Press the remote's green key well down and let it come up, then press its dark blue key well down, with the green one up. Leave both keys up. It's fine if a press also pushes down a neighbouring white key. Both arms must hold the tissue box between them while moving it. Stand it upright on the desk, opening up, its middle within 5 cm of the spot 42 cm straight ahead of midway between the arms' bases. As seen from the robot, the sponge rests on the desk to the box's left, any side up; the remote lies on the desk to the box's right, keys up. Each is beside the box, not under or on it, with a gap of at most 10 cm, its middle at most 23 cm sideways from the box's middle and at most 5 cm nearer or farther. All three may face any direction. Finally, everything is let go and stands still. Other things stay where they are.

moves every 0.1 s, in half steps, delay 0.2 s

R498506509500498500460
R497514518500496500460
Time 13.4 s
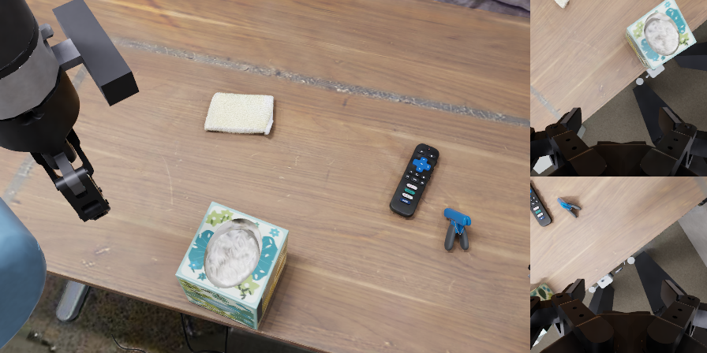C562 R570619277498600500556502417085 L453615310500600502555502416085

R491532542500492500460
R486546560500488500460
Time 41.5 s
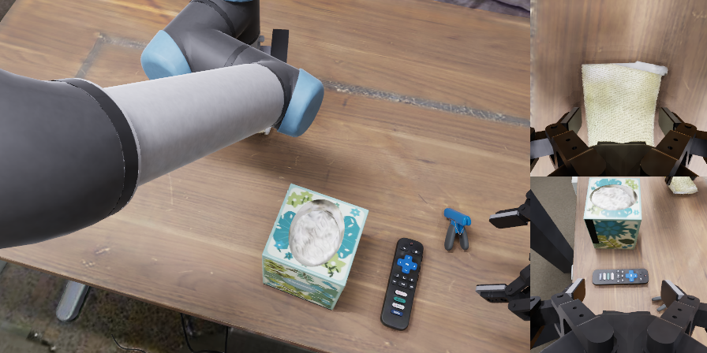C562 R564644300446582521536500593085 L489688382500600499492499400083

L500500500
L500490500
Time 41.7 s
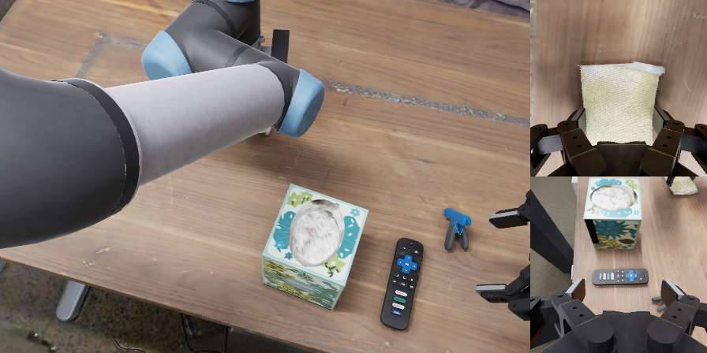C562 R564644300446582521536500593085 L489688382500600499492499400069

L500482500
L500464500
L501452502
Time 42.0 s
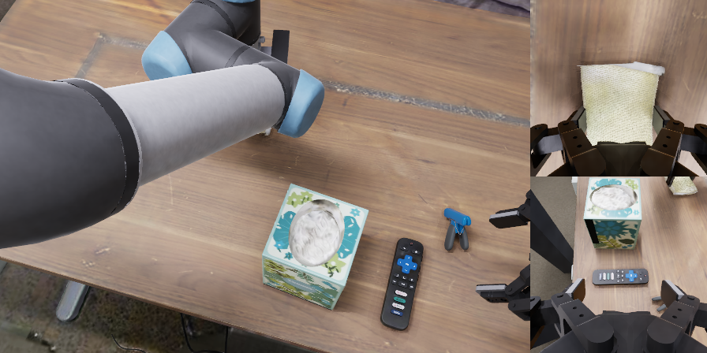C562 R564644300446582521536500593085 L489687382500600499492499400069

L501452502
L501462502
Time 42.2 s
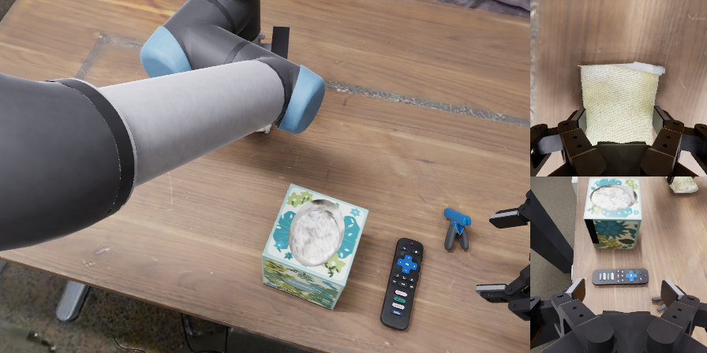C562 R564644300446582521536500593085 L489684382500600499492499400069

L501478502
L501486504
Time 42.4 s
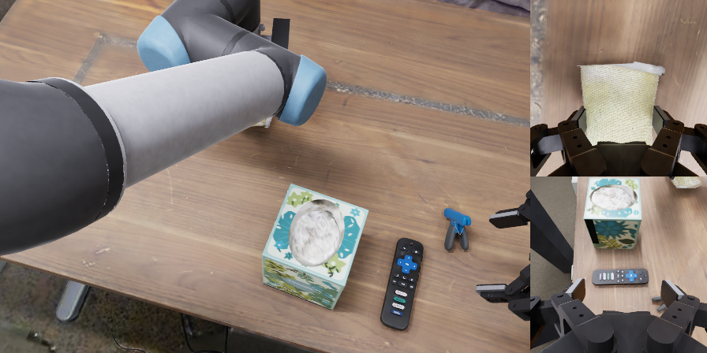C562 R564644300446582521536500593085 L488681382500600499492499400069

L501492504
L501492504
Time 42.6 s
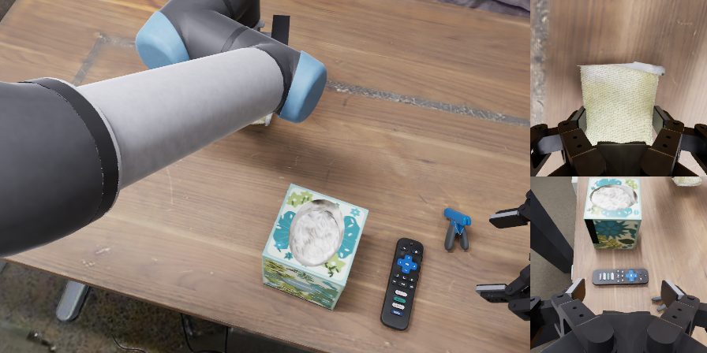C562 R564644300446582521536500593085 L488680382500600499492499400069

L501494502
L501494502
L501496502
L501496502
L501496502
L500496500
L500496500
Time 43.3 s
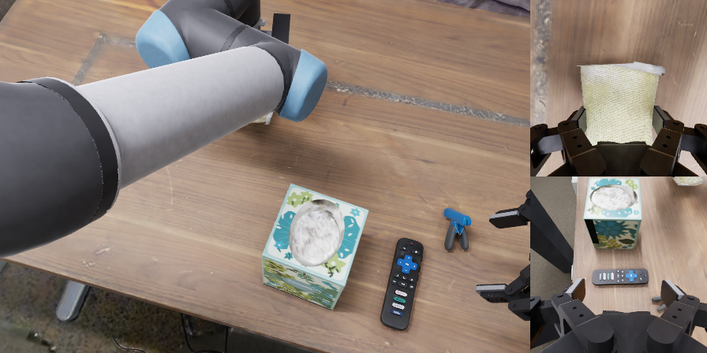C562 R564644300446582521536500593085 L489680382500600499492499400069

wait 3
L497498490500496500500
L494498479500490500500
L487498449500476500500
L481500426502464499500
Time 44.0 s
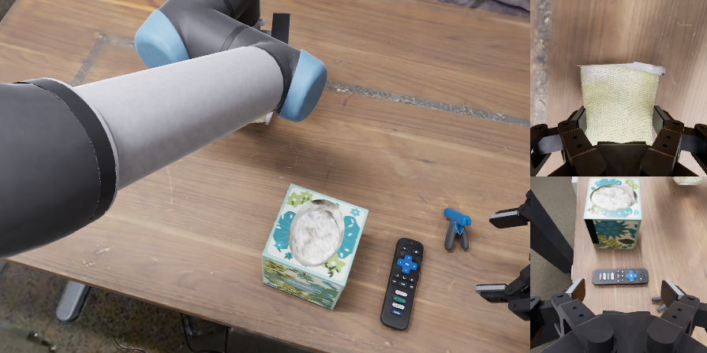C562 R564644300446582521536500593085 L488679381500600499494499400069

L473498393502448499500
L468498376500440500500
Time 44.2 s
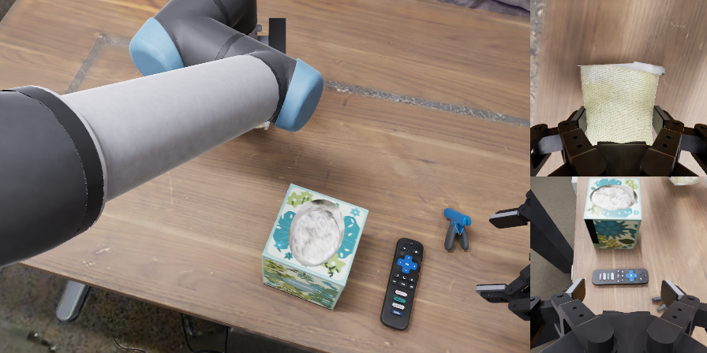C562 R564644300446582521536500593085 L487679374500600499505499400069

L464498362500434500500
L464498361500432500500
